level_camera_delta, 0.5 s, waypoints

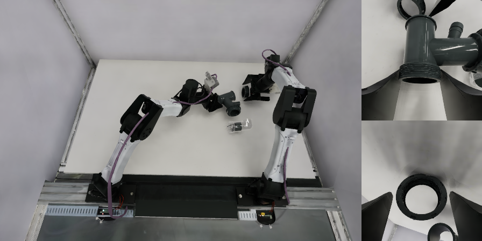R 350 807 633, -11 95 29, 1 29 -96, 87. L 189 784 556, 93 22 29, 34 -20 -92, 57. Camera 846, 0 87 49, 100 0 0

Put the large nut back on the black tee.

R500501500500500500459 L499493501502500499460
